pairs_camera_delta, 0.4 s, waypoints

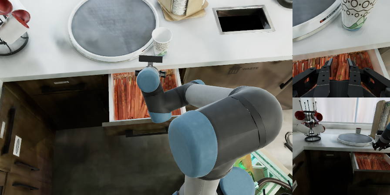R 23 -114 1057, 6 -20 98, 100 6 -5, 29. Camera 918, 0 -45 -90

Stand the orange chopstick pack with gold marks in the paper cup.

position x=-22 y=+32 z=+14 rotation rx=-20.2 ry=+4.8 rz=+7.8 grip=-1
